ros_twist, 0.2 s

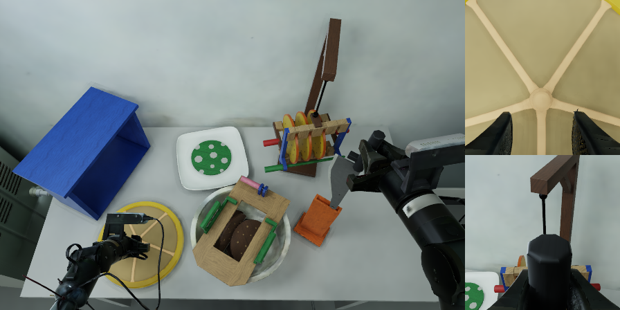R 285 -240 488, 94 16 -28, 17 -99 0, 20. L 233 287 87, 42 -2 -91, -4 -100 0, 35. Camera -2 -11 944, 51 2 -86, 0 -100 -2

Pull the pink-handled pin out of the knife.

right_twist: {linear: {x: 0.013, y: -0.010, z: -0.021}, angular: {x: 0.00, y: 0.00, z: 0.00}}
right_gripper: {position: 0.000}
left_twist: {linear: {x: 0.000, y: 0.000, z: 0.000}, angular: {x: 0.00, y: 0.00, z: 0.00}}
left_gripper: {position: 0.036}
